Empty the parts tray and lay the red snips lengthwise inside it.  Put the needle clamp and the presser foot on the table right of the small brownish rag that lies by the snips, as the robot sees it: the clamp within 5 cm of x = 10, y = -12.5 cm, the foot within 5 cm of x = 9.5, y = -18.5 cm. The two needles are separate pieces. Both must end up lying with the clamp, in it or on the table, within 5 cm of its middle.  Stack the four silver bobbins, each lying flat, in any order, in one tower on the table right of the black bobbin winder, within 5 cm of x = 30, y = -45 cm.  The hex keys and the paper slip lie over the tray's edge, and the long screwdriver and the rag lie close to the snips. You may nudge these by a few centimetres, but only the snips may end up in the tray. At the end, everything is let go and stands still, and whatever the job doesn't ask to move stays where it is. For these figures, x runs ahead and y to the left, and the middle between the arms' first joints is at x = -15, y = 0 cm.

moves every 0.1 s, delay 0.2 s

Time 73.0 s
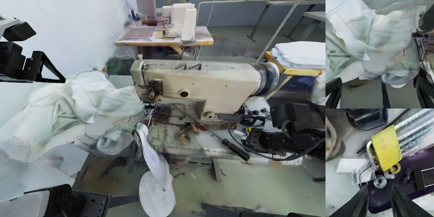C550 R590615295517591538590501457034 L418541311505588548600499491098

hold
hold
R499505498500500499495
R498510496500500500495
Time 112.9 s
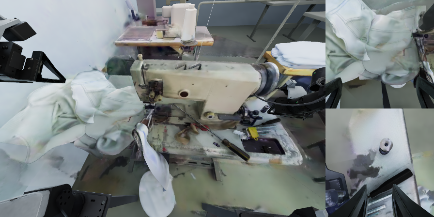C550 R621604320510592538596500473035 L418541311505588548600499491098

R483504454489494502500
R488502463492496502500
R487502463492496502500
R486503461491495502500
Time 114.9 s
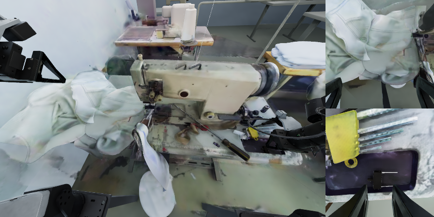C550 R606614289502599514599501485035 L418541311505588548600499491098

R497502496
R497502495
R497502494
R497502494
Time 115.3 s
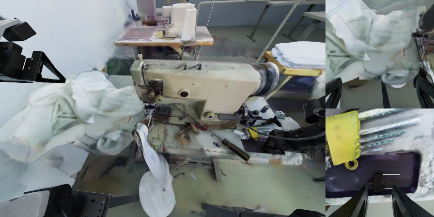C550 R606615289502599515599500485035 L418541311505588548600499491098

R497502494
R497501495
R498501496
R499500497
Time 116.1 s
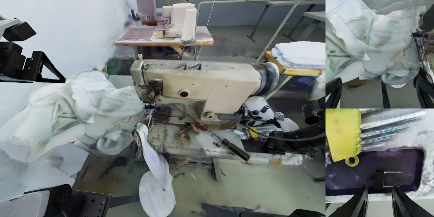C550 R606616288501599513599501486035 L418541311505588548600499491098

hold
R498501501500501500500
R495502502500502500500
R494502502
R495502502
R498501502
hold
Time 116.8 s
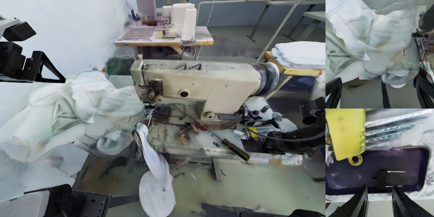C550 R604616288500599512599501486035 L418541311505588548600499491098

hold
R500505501
R500509501
R500511501501500499500
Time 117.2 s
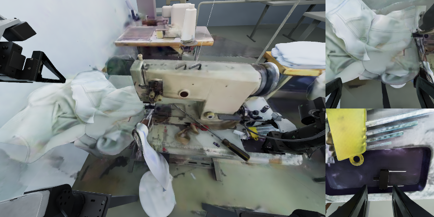C550 R604616288500599512599502485035 L418541311505588548600499491098

R501509503
R501508504
R502508505
R502510504
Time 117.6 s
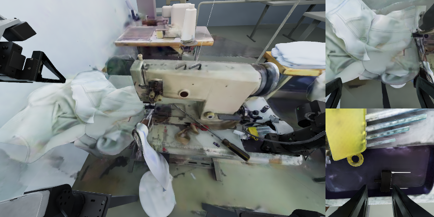C550 R603619287500599512599502485035 L418541311505588548600499491098

R501510503
R501507503
R502504503
R502502503
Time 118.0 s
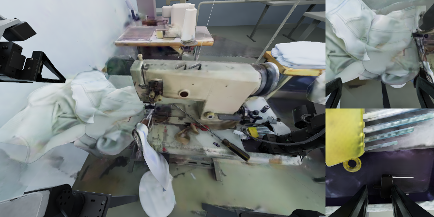C550 R603622287500599512599501485035 L418541311505588548600499491098

R501502503
R501502502
R501502501
hold
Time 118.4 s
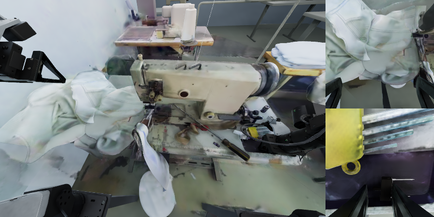C550 R604622288501599513599501485035 L418541311505588548600499491098

hold
hold
hold
hold
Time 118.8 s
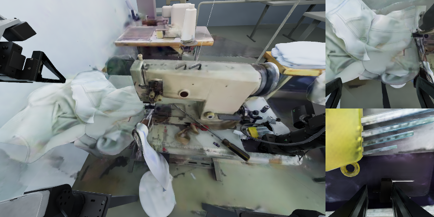C550 R604622288501599513599501485035 L418541311505588548600499491098

R500500500500500500495
R500500500500500500495
R500500500500500500492
R500500500500500500492
R500500500500500500492
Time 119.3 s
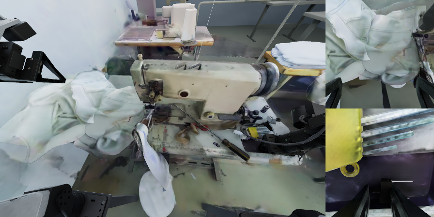C550 R604622288501599513599501485028 L418541311505588548600499491098

R499500500500500500492
R499500500500500500492
R499500500500500500495
R500500500500500500495
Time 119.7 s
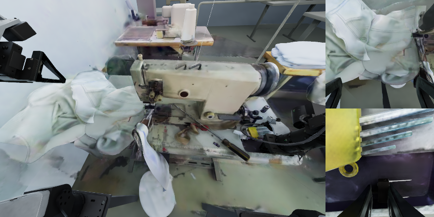C550 R604622288502599513599500485024 L418541311505588548600499491098

R500492501500500501506
R500485502
R500477503
R501469505
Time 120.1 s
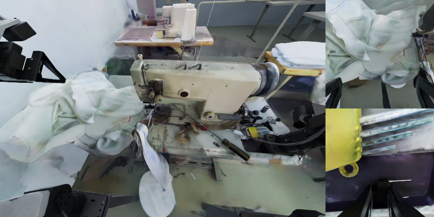C550 R604622288501599513599501485024 L418541311505588548600499491098

R494458505
R487451505
R473461504
R463475502
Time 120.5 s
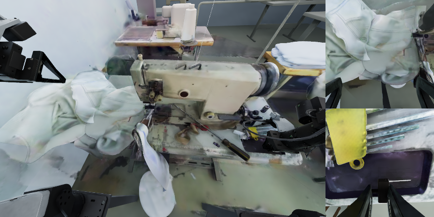C550 R602613289501599513599501486024 L418541311505588548600499491098

R457489499
R471493498499504500500
R473495498500506499500
R471495499500506499500
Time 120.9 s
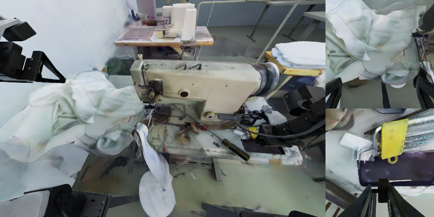C550 R589608291499599513600502491024 L418541311505588548600499491098

R462495501501505499500
R472495501501505500500
R474495501501506500500
R472495501501506499500
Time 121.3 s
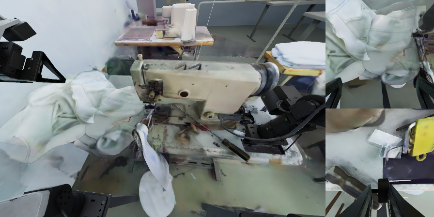C550 R577608291499599512600502491024 L418541311505588548600499491098

R463495503501505499500
R472495503502505499500
R474495506502506499500
R471493509503506499500
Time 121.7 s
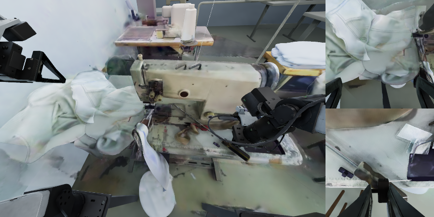C550 R566609290499599511600502491024 L418541311505588548600499491098

R462493511503505499500
R471492511503505500500
R473492511503506500500
R470492511503506499500
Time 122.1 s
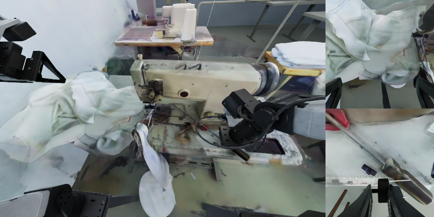C550 R555609290500599511599501490024 L418541311505588548600499491098

R461493511503504499500
R470493510503504499500
R474498509503505499500
R477502509503505499500
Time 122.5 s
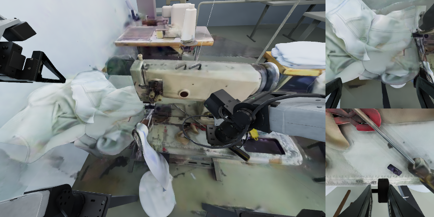C550 R543609291500599511599501489024 L418541311505588548600499491098

R474504510503504499500
R475502511503503500500
R483503513504504501500
R490504512505503501500
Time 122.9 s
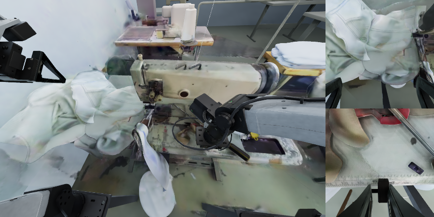C550 R536613291502600509599499487024 L418541311505588548600499491098

R494506511504503500500
R496506509504502500500
R498508506
R499507505
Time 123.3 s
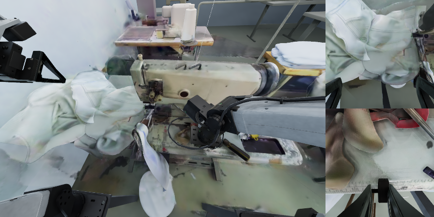C550 R533615293501599511599501485024 L418541311505588548600499491098

R500508504
R501509504
R502506504
R502503504
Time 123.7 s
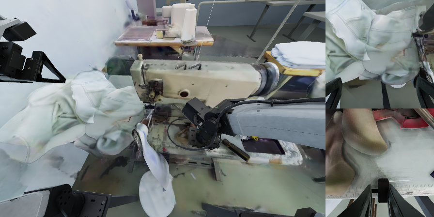C550 R533618293501599511599501485024 L418541311505588548600499491098

R502500504
R502500503
R502500502
R502500501
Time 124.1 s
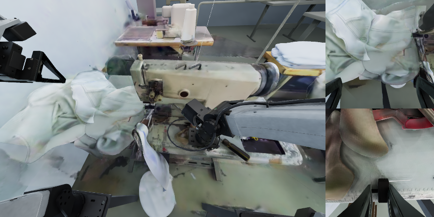C550 R533618294501599513599501484024 L418541311505588548600499491098

hold
hold
hold
hold
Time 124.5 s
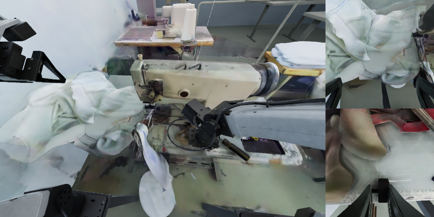C550 R533618294502599513599500484024 L418541311505588548600499491098

R500500500499500500514
R500500500499500500514
R499500500500500500510
hold
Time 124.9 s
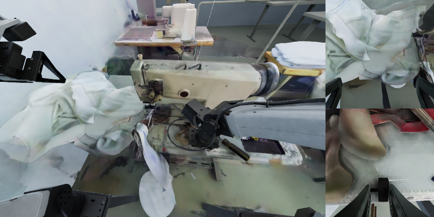C550 R533619294502599513599500484036 L418541311505588548600499491098

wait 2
R499491501
R499484501
R499477501501496501500
R498470503504493502500
R500468505507486503500
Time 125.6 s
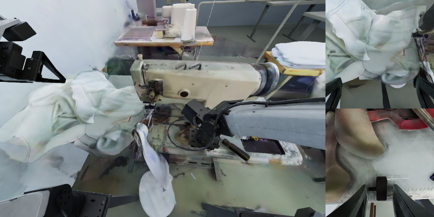C550 R534618293503599512599499484037 L418541311505588548600499491098

R502469507509480504500
R507477511511476504500
R513487512511474503500
R516493513510473503500
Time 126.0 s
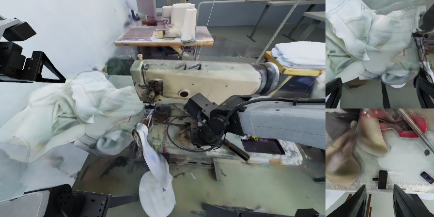C550 R533610295498598519600502499037 L418541311505588548600499491098

R513494516511471504500
R509491518513470505500
R508490519514469506500
R507489519514469506500
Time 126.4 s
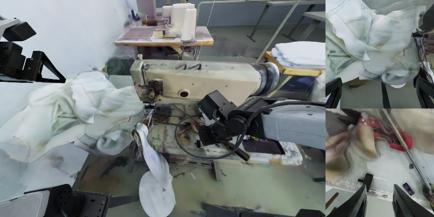C550 R541610297492597525598502522037 L418541311505588548600499491098

R506489519514469506500
R504490518514469506500
R502491516513471506500
R500491514512475506500
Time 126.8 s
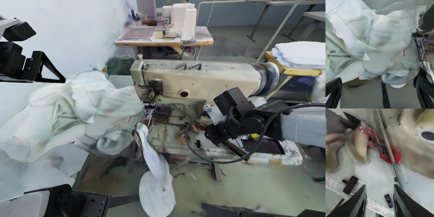C550 R546610302483594530589502545037 L418541311505588548600499491098

R496493511510481506500
R494496509508487505500
R493499507506491505500
R495502506504493504500
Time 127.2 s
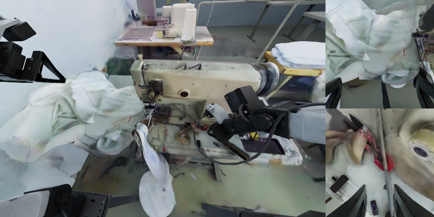C550 R548610305475591532580500560037 L418541311505588548600499491098

R496505506503495504500
R497504505502496504500
R497502503502497504500
R497498503503497504500
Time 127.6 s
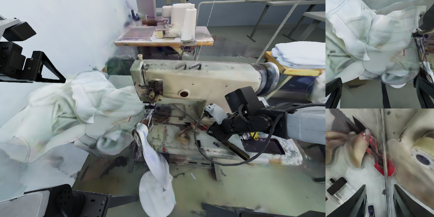C550 R548611306473591533578500563037 L418541311505588548600499491098

R496498502502498503500
R496498502502498503500
R497498502502498503500
R497498502502498503500
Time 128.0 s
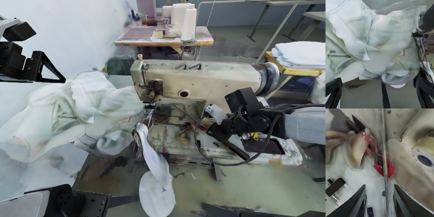C550 R547611306473590533577500563037 L418541311505588548600499491098

R498498501
R498498501
R499498500
hold
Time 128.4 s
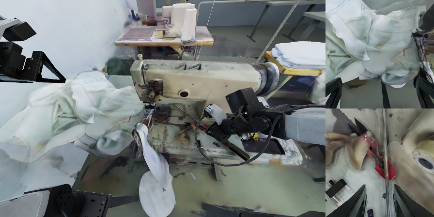C550 R547611307470589534576501565037 L418541311505588548600499491098

hold
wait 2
R496498506500501500495
R491498511500501500495
R488500516500501500492
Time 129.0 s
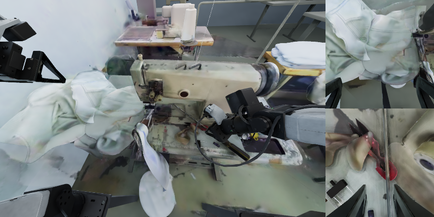C550 R547611307469589534576501565036 L418541311505588548600499491098

R487502519500501500492
R488503516500501499492
R492505511501501499492
R494506509501501499492
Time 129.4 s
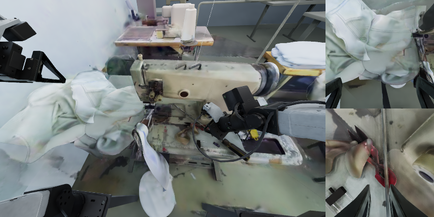C550 R544612310469589533576502565025 L418541311505588548600499491098

R496507508501501499492
R497510506500501499492
R498511505500501499493
R498513503500501499494
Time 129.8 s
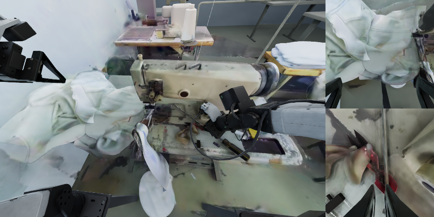C550 R543613311469589534576502565013 L418541311505588548600499491098

R498511501499501499495
R499510500499501498495
R499508500
R499508500
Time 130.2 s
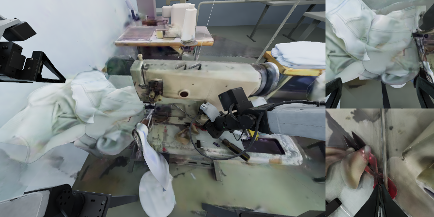C550 R543614312468588535576501565000 L418541311505588548600499491098

R499508499
R499508498498501498500
R500507498
R500504499
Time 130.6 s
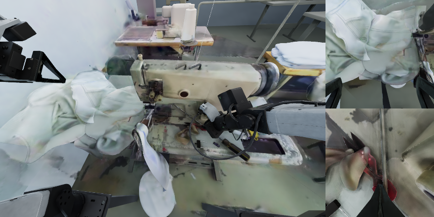C550 R543615312469588535576501565000 L418541311505588548600499491098

hold
hold
hold
hold
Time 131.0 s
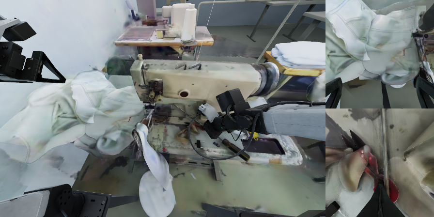C550 R543616312470589535577500564000 L418541311505588548600499491098

R499501498499506500500
R498501498499512500500
R497501497499517500500
R499501496498519500500
R500501494498521500500
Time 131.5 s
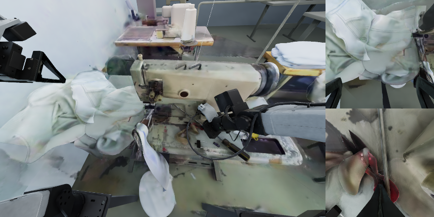C550 R541616313473588538581500558000 L418541311505588548600499491098

R502501493498522500500
R502501492498522500500
R502501492498522500500
R502501493498522500500
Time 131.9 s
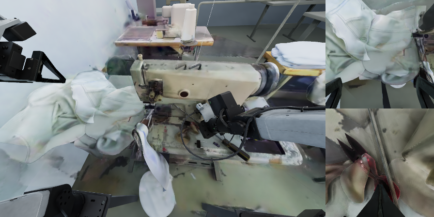C550 R539616313480588543591500542000 L418541311505588548600499491098

R503501492497523500500
R503502493497523500500
R504501494497523500500
R503501494497523499500
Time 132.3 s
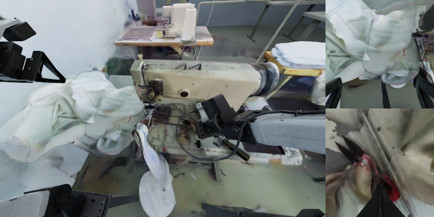C550 R538616312488588547597501523000 L418541311505588548600499491098

R502501495497523499500
R502501495497522499500
R502501495498522499500
R502501495498522499500
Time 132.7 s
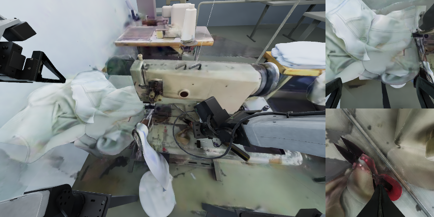C550 R537616311497588548600501503000 L418541311505588548600499491098

R502501495498523499500
R502501495497523499500
R502501494497523499500
R504501494497516499500
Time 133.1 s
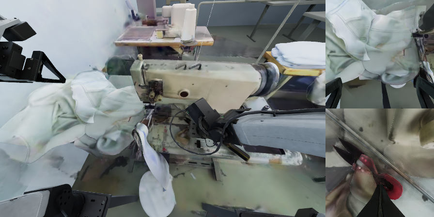C550 R536616311507588547598501483000 L418541311505588548600499491098

R505501494498510499500
R506501495497506498500
R505501496498503498500
R504495497499502498500
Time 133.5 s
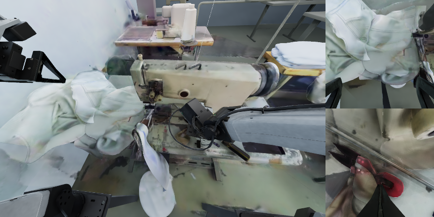C550 R535616310512588546595503470000 L418541311505588548600499491098

R503490499500501499500
R501485500502501501500
R500480502503500502500
R499481503504500502500
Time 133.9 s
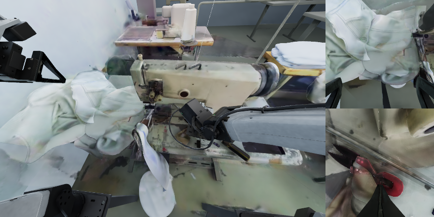C550 R536616310513588546595502469000 L418541311505588548600499491098

R498482504504500502500
R498485505504500502500
R498486504503500502500
R498486505504500502500
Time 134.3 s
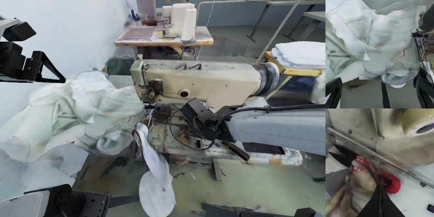C550 R536615309513588545595502469000 L418541311505588548600499491098

R498486505504500502500
R497487505504500502500
R498491504
R499495503
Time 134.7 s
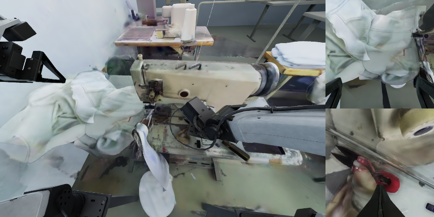C550 R536612309512588547595504469000 L418541311505588548600499491098

R499497503
R499497503
R499498503
R500499501
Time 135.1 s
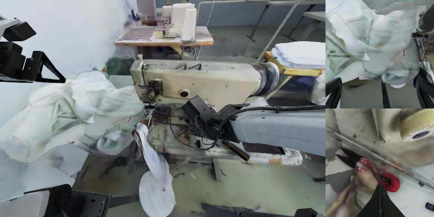C550 R536612310511587548595505469000 L418541311505588548600499491098

hold
hold
hold
R502500499499492499534
